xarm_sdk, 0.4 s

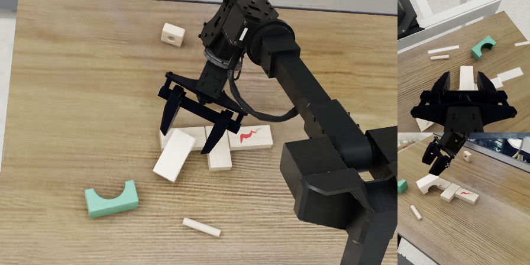R 277 107 83, -56 30 -77, 47 88 0, 45. Camera -8 212 738, 39 -16 -90, -6 -99 15
arm.set_servo_cartesian([276.8, 106.6, 83.0, 179.6, -39.2, 152.0])
arm.set_gripper_position(690)

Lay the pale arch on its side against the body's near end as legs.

arm.set_servo_cartesian([275.9, 111.1, 70.2, 179.7, -45.4, 150.0])
